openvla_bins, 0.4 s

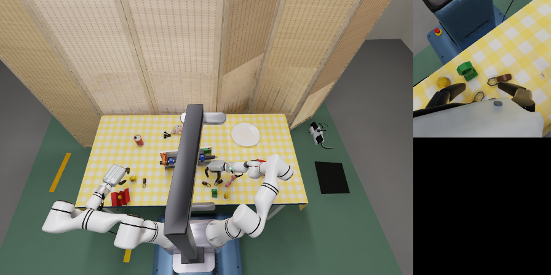R 33 247 1331, -19 88 43, -82 -38 43, 49, tips -7 66 135, -6 134 142, -14 89 85, -32 88 81, -51 93 79. L -450 221 1242, 31 32 90, 35 -91 21, 32, tips 13 68 134, 16 123 141, 20 86 84, 37 87 77, 56 94 73. Camera 1365, 1 -53 -85

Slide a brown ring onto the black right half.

109 138 146 128 121 101 133 128 128 128 128 128 128 128 128 128 128 128 128 128 128 128 128 128 128 128 128 128 91 128 128 128 128 128 128 128 128 128 128 128 128 128 128 128
